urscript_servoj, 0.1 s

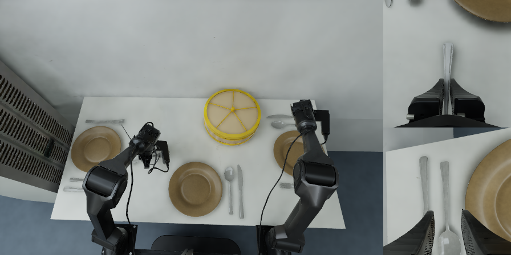R joints -8 118 -93 -28 55 102, 459 -456 123, 25 -43 -87, -95 5 -30, 25. L joints -19 113 -72 14 65 51, 316 231 43, -9 30 -95, 98 19 -4, 9. Camera 12 -1 990, 43 2 -90, 1 -100 -2
servoj([-0.1404, 2.0617, -1.6236, -0.4962, 0.9635, 1.7761]) # right
rq_move(191) # right
servoj([-0.3327, 1.9643, -1.2488, 0.2427, 1.1383, 0.8896]) # left
rq_move(233) # left

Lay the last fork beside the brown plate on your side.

servoj([-0.3497, 1.8852, -1.1870, 0.1437, 1.1546, 0.7184]) # left
rq_move(255) # left
